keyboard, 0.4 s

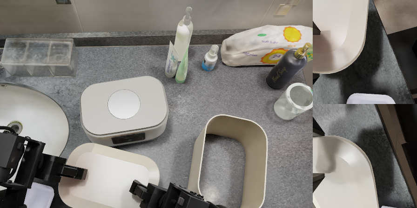R 6 733 82, -34 87 35, -87 -43 24, 59. L -181 739 126, 43 90 4, -88 41 25, 59. Camera 854, 4 92 39, 100 -4 0

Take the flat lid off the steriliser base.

R> a1 f55 s6 e1 x2 L> f55 s4 e1 x2
